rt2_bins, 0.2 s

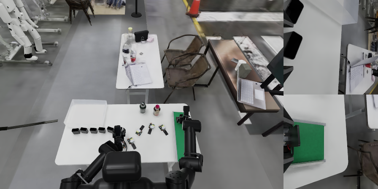R 606 -469 102, 61 -5 -79, -9 -100 0, 55. L 521 86 78, 85 8 -51, 10 -100 1, 69. Camera -62 -56 1307, 62 -4 -78, -3 -100 3

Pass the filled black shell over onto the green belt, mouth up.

0 128 128 126 128 128 128 220 128 128 128 128 128 128 89
